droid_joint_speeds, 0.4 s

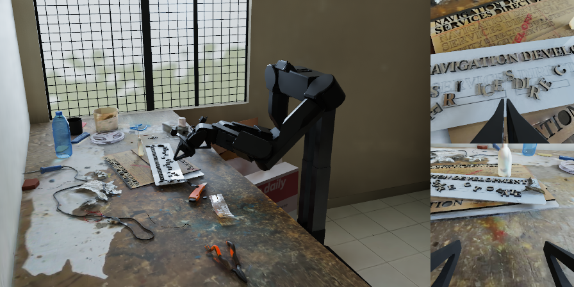R joints 2 6 -3 -112 -6 0 42, 441 -244 43, 93 -1 -37, -1 -100 1, 99. L joints 51 -4 -61 75 40 40 -57, 588 -45 59, 65 -22 -72, -28 -96 4, 3. Camera 1046 1679 777, -33 -88 -34, -94 35 0

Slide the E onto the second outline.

[0.00, 0.00, 0.00, 0.00, 0.00, 0.00, 0.00, 0.01, -0.04, 0.01, -0.01, -0.01, -0.02, 0.03, 0.03, 0.97]
